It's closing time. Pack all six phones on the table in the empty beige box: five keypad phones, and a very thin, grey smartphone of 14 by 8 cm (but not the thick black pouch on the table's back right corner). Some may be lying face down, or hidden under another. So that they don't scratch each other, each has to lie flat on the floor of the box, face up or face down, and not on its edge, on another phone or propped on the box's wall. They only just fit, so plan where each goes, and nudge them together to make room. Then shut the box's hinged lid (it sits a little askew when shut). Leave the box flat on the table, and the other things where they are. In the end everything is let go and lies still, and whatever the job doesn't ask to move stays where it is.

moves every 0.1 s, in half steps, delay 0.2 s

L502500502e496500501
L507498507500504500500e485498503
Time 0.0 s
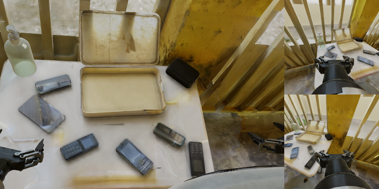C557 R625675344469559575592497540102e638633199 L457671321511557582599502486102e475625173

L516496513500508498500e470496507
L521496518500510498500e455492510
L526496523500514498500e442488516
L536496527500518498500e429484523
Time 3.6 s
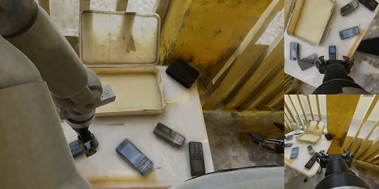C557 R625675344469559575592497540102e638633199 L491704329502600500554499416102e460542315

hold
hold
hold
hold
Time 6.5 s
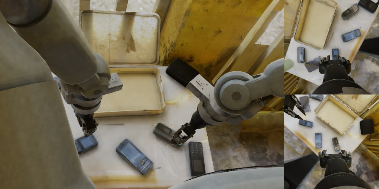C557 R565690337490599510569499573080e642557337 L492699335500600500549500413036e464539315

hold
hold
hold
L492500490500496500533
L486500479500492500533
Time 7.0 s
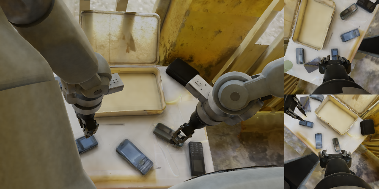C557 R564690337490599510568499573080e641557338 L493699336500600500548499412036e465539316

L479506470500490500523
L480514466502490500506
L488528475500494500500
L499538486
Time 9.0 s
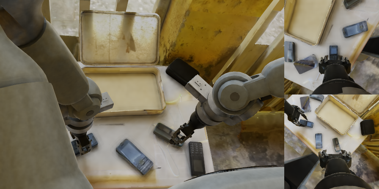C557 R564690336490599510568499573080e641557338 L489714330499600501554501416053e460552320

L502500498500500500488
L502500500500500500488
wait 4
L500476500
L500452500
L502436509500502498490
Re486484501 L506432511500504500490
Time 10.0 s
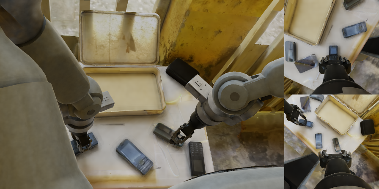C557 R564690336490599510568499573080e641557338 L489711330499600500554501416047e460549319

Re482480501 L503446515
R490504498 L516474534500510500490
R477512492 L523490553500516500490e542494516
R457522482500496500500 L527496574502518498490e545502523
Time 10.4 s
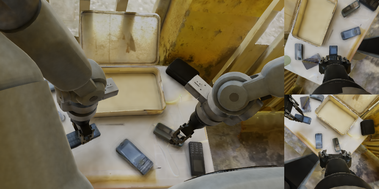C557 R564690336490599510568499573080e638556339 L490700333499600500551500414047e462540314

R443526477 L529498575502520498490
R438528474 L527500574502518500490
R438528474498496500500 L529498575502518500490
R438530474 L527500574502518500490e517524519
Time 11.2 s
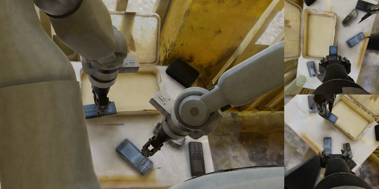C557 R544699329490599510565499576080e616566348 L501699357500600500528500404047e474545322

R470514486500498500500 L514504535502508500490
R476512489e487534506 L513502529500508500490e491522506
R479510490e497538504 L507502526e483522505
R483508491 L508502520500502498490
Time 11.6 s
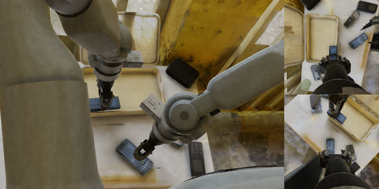C557 R538702327490599510565499576080e614574349 L504700363499600500522500402047e476547324

R487506495 L505502517
R489506494 L505502515502504500490
R489506494 L506502513
R489506494500498500500e498516502 L506502513500504498490e489512502
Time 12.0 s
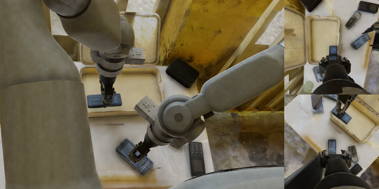C557 R536703326490599510565499576080e613579350 L505701367499600500520500402047e475551325

R489506494e498518502 L504502513e486514501
R491504492 L500500510
R496502499 L501498504
hold
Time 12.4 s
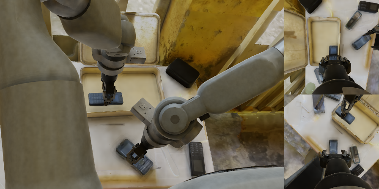C557 R534704325490599510564499577080e612582350 L506701369500600500517500402047e474552326

hold
R499502496
R499502496
hold
hold
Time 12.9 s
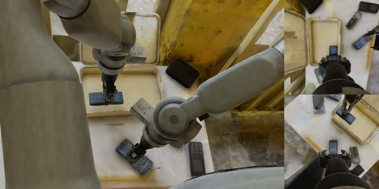C557 R533704325490599510564499577080e612582350 L506701369500600500517500402047e474552326

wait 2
R500504500500500500490 L500506502
R500510500500502500490 L500514502
R500520502500502500493 L500526500
R500530500 L502532500
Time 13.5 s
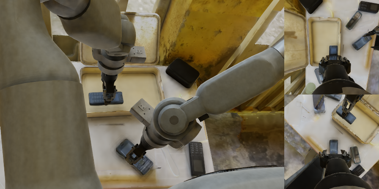C557 R533705325490599510564499577075e611582350 L506702369500600500517500402047e474553326

R500532498 L502536500
R501532496 L500536500e494536509
R500528498 L500532500e490532508
R502524498 L502526500
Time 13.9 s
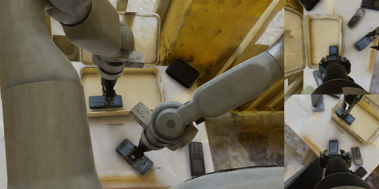C557 R533710325490599510565499576071e610585350 L506708369500600500517500402047e475558328

R502516498 L501516504
R500510498 L500510502
R498504498498502502473 L502506502500502500514
R500502498498502502473 L502504500500502500505
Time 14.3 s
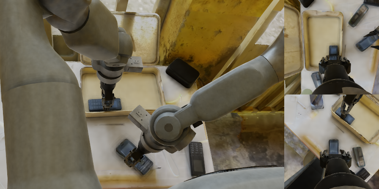C557 R533714325490599510565499576071e610588350 L506712369500600500518500402047e474562329

R502502500500502500481
R500502500500500500489
R500502498500500500489
R500502498500500500489
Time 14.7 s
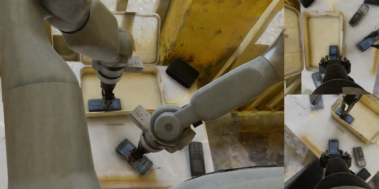C557 R533714325489599509565500576056e610588350 L506712369500600500517500401052e474562329

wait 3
R500492498 L500482500
R500480498 L500464500
R500460502 L494440499500502500500
R499446508 L487426495500504500500
R496444509 L465448491500514500540
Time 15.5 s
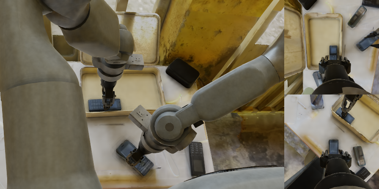C557 R534712324490599509565500576056e610587350 L506708369500600500516500401052e473559328

R498444510502496500490 L446478484500522500540
R500460531502486500490 L433498475498524502533e457488480
R502476553502476500490 L435498478500526500514e453492479
R507488571502474500490 L439498478500526500500
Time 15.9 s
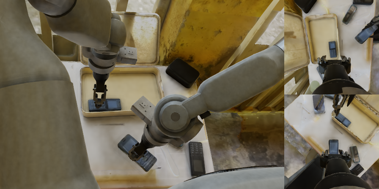C557 R534702325489599508563500578056e613580350 L498699368500600501504501400087e469550323

R510494577502472500490 L437498478498526500500
R510498577502472500490e503456494 L437498478498524500500
R510498579502472500490e489448494 L433500479500524500500
R511496581504470499490 L437498480500526500500
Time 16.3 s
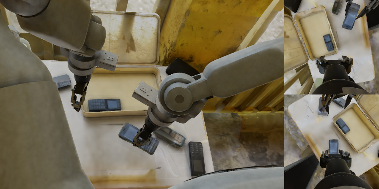C557 R534700336487599505544501590056e617574349 L485699364500600501484501401095e462548319

R512498579502472498490 L437498480500524500500
R510498577502472498490e474458495 L436500482500524500500
R511496581504470499490e463452493 L436504482500526500500
R510496579504470499490 L436512482500524500500
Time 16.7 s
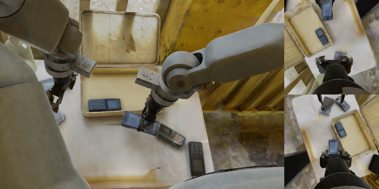C557 R536700350486599502522501597056e616567348 L472699361500600501465501406095e457546316

R511498573502474498490 L442518483500522500500
R505498552502484500490e468478496 L461514489500514500500
R504500543502488500490e468480496 L477510494500506500500
R505502540502484498490 L484506497500506500500
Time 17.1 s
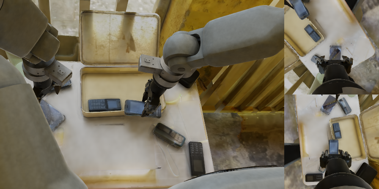C557 R538700363486599500502501600056e610562347 L460702357500600501449501414095e453546313

R504502542502486498490 L484506497
R502500533502490500490 L488504498500504500500
R503502525502492500490 L490504498
R502502513 L494502499
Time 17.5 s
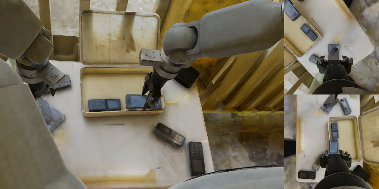C557 R538701370486599499492500600055e605560347 L457703356500600501445500416095e452547313

R500502510500496500490
R500502510500494500490e507512503
R501502514e511516504
R498500512500496502490
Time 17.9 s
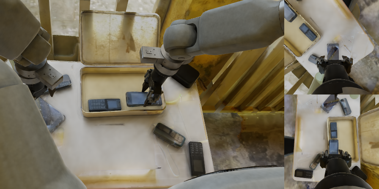C557 R539701373486599498487500599055e604560347 L456704356500600500445500417095e452547313

R499500514500494500490
R502500513
R499500508
Re510506502
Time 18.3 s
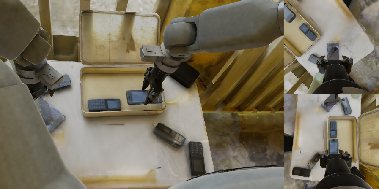C557 R539702375486599498484500599055e605562348 L456704356500600501445500417095e451547313

Re510506502
hold
hold
hold
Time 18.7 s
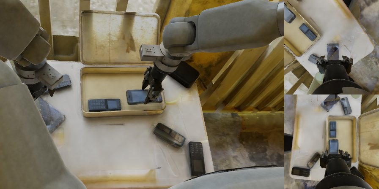C557 R539702375487599498484500599055e605563348 L456704356500600501445500417095e451547313

hold
R500504502 L500508502500500500495
R500512502 L498514502500500500495
R500526500 L500524502
R500534498 L501530504
R500538498e507538507 L502534502
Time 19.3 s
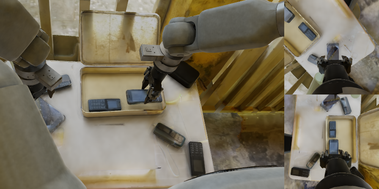C557 R539703376486599498484500599055e605565348 L455706356500600501445500417092e451549314

R500538498e509540508 L500534502
R497534495 L502530502
R498528500 L502524502
R498518502 L501514504
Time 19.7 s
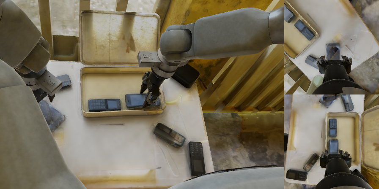C557 R539710375487599498484500599055e605571350 L455712356500600500445500417091e451554316

R498512500 L502510502
R500506498500502500514 L502504502500500500475
R500504498500502500505 L502502502500500500475
R500504498 L502500502500500500482
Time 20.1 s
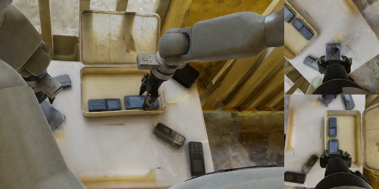C557 R539713376486599498484500599056e605573350 L455715356500600500445500417088e452556317

R501502496 L502500500500500500488
R501502496 L504500501500500500488
L504500501500500500488
hold
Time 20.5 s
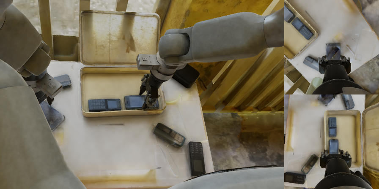C557 R539713376486599498485500599060e605574350 L455715357500600501445501417078e452557317

hold
hold
R500482500 L500480500
R500464500 L500460500
R502438498502502502500 L505434505500496500490
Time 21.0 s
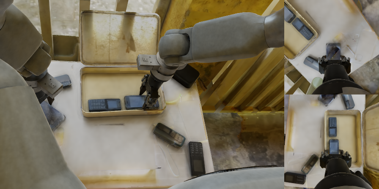C557 R539713375486599498485500599060e606573350 L456715357500600500445500417078e452556317

R507424493502506502500e539448489 L509422504500494500490
R521446475501516504506 L529448520500488498490
R530474459501524506506 L545478531500480498490
R543494443497526506505 L554494539500480500490e534506525
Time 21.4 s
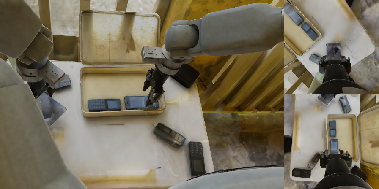C557 R541702374485599499489499599061e611566348 L458702358500600500448500414078e453548314

R541496443499528508500e554476484 L553496544502480500490e536510525
R541496445499530508500e544470482 L551500544502478502490
R549498444501528504500 L549500542500476502490
R547500444501528506500 L553498544500478500490
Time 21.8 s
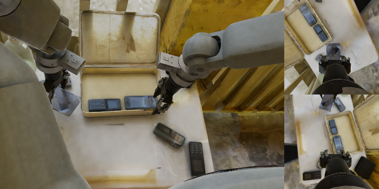C557 R548700364480598503511500599066e625563346 L468701365500600500463500407078e458548317

R542504439499528506500e542484481 L550498546502478500490
R542514441501528506500e529486485 L553498544502478500490
R547520446503528505500 L553498544502478500490e511528516
R540520450499522504500 L552498546502478500490e507532516
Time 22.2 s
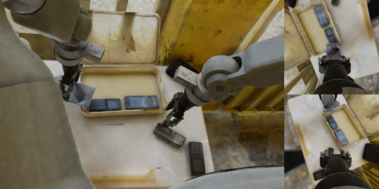C557 R556701354476597509533499594066e635562342 L479701373500600500480500402078e464552322

R526516460497516504500 L553498544502476498490
R512508482500508502500 L553500544502476498490
R506504491e494494501 L549500542502478500490
Re487490504 L529500530500488500490
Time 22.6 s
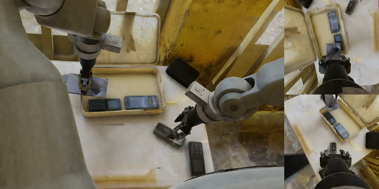C557 R563704347475596513546500589066e641564340 L491701381500600500497500400078e467558325

L524500525500490500490e499526508
L520504524502488500490e495530507
L527504521502490498490
L517504519502490500490
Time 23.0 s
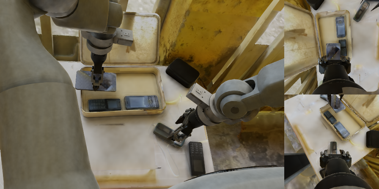C557 R563705346475596513547500588066e641563340 L497702386499600500507500400078e471562328

L515502517500492500490
L508500512
L504500511
L506500509502496500490
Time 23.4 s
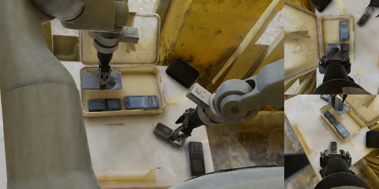C557 R563704346475596513546500589066e641563340 L501703388500600500513500401078e472566329

L509502508
L510502510500496500490e498514502
Re491494502 L508502512500494500490e498514502
Re491494502 L506500509
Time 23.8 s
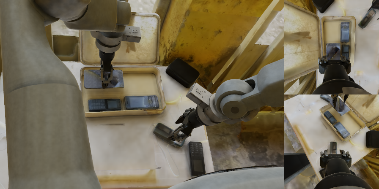C557 R563704346475596513546500589066e640563340 L503703390500600500515500401078e473567330

L499498506
L499498504
hold
hold
